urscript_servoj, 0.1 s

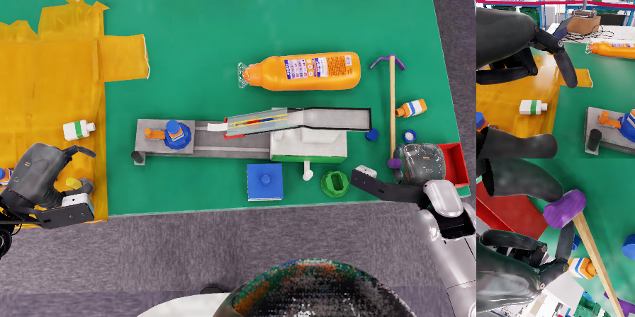R joints 2 -29 13 -90 58 14 12, 372 -364 21, 26 -1 -97, 96 -8 26, 20, tips 27 128 106, 34 123 150, 23 95 76, -2 102 77, -25 106 74. L joints 12 53 -10 -109 -19 -3 -11, 326 301 182, 22 -57 -79, -93 12 -34, 51, tips 49 -116 124, 49 -143 150, 20 -97 66, 0 -104 68, -17 -108 66. Camera 145 9 985, 24 0 -97, -1 -100 0
servoj([0.0279, -0.5077, 0.2336, -1.5622, 1.0129, 0.2512, 0.2134]) # right
rq_move(206) # right
set_thumb([0.027, 0.128, 0.106]) # right
set_index([0.034, 0.123, 0.150]) # right
set_middle([0.023, 0.095, 0.076]) # right
set_ring([-0.002, 0.102, 0.077]) # right
set_little([-0.025, 0.106, 0.074]) # right
servoj([0.2016, 0.9172, -0.1695, -1.8939, -0.3277, -0.0476, -0.1902]) # left
rq_move(125) # left
set_thumb([0.049, -0.116, 0.124]) # left
set_index([0.049, -0.143, 0.150]) # left
set_middle([0.020, -0.097, 0.066]) # left
set_ring([0.000, -0.104, 0.068]) # left
set_little([-0.017, -0.108, 0.066]) # left

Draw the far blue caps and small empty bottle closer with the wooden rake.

servoj([0.0269, -0.5076, 0.2344, -1.5615, 1.0133, 0.2511, 0.2134]) # right
rq_move(217) # right
set_thumb([0.027, 0.127, 0.107]) # right
rq_move(127) # left
set_thumb([0.049, -0.116, 0.125]) # left
